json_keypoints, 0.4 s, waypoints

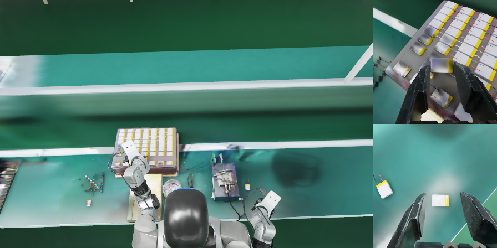R 160 -347 44, 50 -50 -71, -70 -71 0, 43. L 374 263 133, 64 46 -62, 54 -84 -6, 28. Camera -99 0 1066, 56 0 -83, -2 -100 -2
{"right": {"points": [99.6, -287.6, 128.8, 182.1, -324.7, 43.9, 137.7, -369.4, 43.7]}, "left": {"points": [297.8, 208.1, 207.1, 387.6, 242.6, 131.3, 361.4, 283.0, 134.1]}}

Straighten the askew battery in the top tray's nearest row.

{"right": {"points": [100.0, -287.5, 129.1, 182.4, -324.4, 44.0, 137.7, -369.4, 43.8]}, "left": {"points": [271.8, 248.3, 199.0, 362.2, 230.8, 119.9, 361.8, 268.6, 120.1]}}
